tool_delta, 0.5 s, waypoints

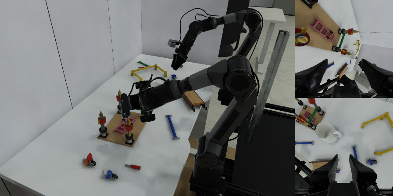R 143 501 1074, -44 88 -20, -14 15 98, 31. L -13 492 727, -10 59 80, -15 -81 57, 98. Camera 643, 0 55 84, 100 0 0

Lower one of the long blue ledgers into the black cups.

R439541508497500486501 L501500500500500500501
